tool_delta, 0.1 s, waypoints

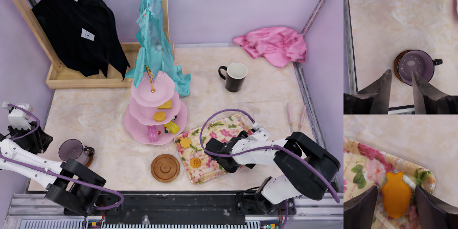R 257 929 377, 64 49 59, 68 1 -74, 56. L -453 749 358, 14 60 79, 99 -8 -11, 29. Camera 954, -4 86 50, 100 5 0

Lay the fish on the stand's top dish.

R498499499500498499458 L500500500500499500501
